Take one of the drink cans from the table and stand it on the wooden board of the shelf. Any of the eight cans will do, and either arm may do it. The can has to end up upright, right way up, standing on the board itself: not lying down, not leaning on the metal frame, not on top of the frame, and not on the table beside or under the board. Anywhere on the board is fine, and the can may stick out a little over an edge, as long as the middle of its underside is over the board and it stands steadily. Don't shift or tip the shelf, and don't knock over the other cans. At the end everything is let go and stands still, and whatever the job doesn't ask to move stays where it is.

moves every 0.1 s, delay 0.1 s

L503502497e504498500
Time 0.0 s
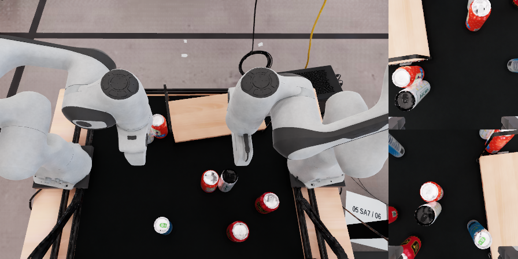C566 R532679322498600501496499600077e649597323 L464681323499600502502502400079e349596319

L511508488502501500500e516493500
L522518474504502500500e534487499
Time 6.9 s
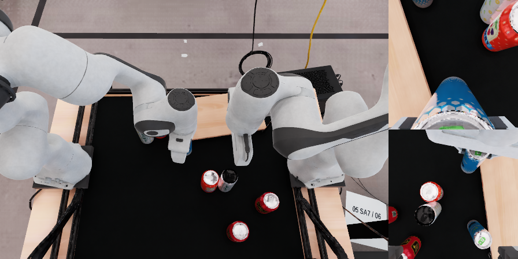C566 R532679322498600501496499600077e649597323 L494719335500600500485500401053e406592324

L510500538
L506500525
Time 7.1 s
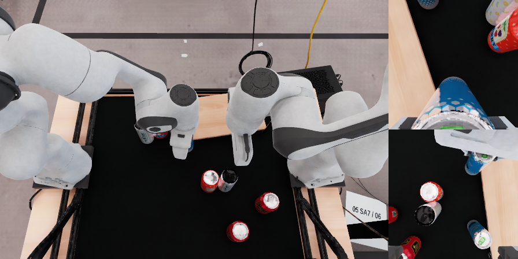C566 R532679322498600501496499600077e649597323 L495719341500600500485500401053e407593325

L506500518
L508499523
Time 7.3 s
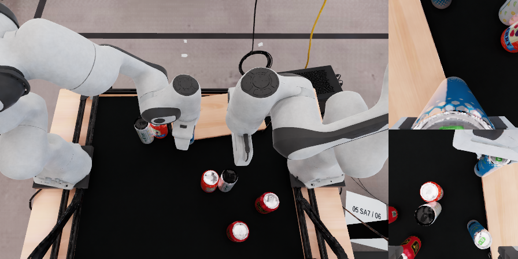C566 R532679322498600501496499600077e649597323 L496719346500600500485500401053e409593326

L511500537
L507501523
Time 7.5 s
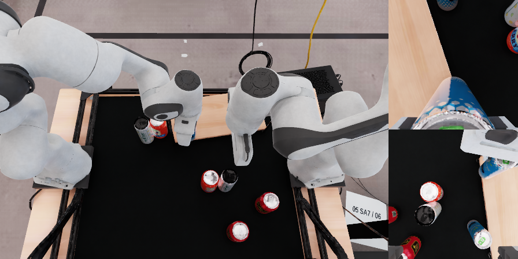C566 R532679322498600501496499600077e649597323 L498719353500600500485500401053e411594327

L507502517
L507502521
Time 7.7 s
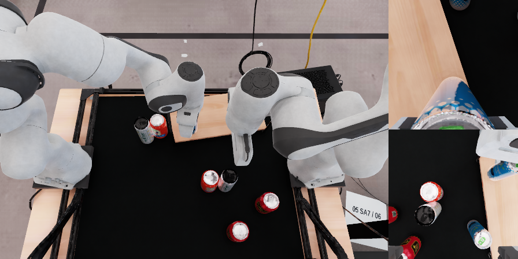C566 R532679322498600501496499600077e649597323 L499720357500600500485500401053e413595329

L508503531
L505503521
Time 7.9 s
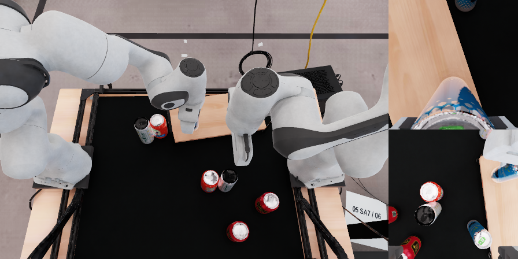C566 R532679322498600501496499600077e649597323 L501720363500600500485500401053e415596330

L505506508
L504508506
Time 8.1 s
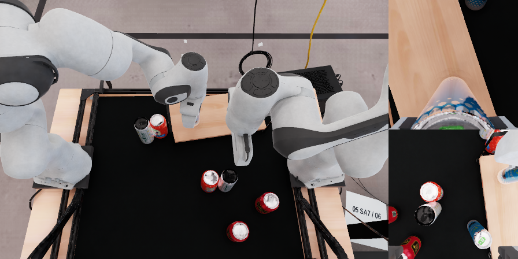C566 R532679322498600501496499600077e649597323 L501721367500600500485500401053e417597332

L503510509
L502508508
